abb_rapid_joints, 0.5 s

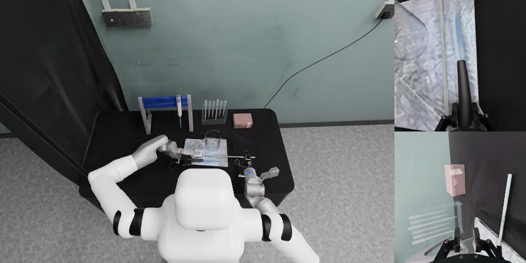R joints -20 38 -15 -128 114 -35 -27, 427 -241 121, 92 -1 -40, -40 0 -92, 21. L joints -61 42 83 -93 -12 31 -43, 431 77 29, 19 -43 -88, -97 5 -23, 23. Camera -136 5 1222, 54 2 -84, 3 -100 0
T_ROB_R: MoveAbsJ [-20.5,37.5,-15.4,-128.2,114.1,-35.5,-27.2], vmax, fine, tool0;
T_ROB_R: g_MoveTo 21.0;
T_ROB_L: MoveAbsJ [-61.2,42.1,83.2,-93.3,-11.6,31.4,-42.7], vmax, fine, tool0;
T_ROB_L: g_MoveTo 23.4;

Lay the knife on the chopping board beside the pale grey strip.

T_ROB_R: g_MoveTo 21.6;
T_ROB_L: MoveAbsJ [-61.3,42.3,83.2,-93.4,-11.7,31.3,-42.8], vmax, fine, tool0;
T_ROB_L: g_MoveTo 36.5;
